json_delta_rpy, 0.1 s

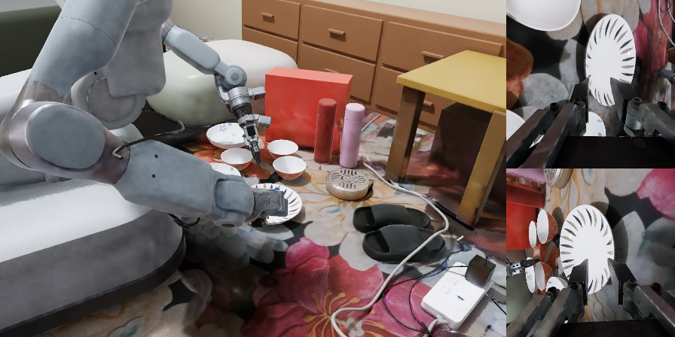R 255 -224 95, 59 49 -64, -30 -60 -74, 24. L 363 11 95, -8 -74 -67, -26 -63 73, 24. Camera -196 -949 758, 42 74 -53, 87 -49 0

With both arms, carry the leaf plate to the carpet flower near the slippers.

{"right": {"position": {"x": -1.4, "y": 0.6, "z": -1.4}, "grip": 0.23}, "left": {"position": {"x": -1.4, "y": -4.4, "z": -0.4}, "rotation": {"roll": -0.7, "pitch": 0.7, "yaw": -0.1}}}
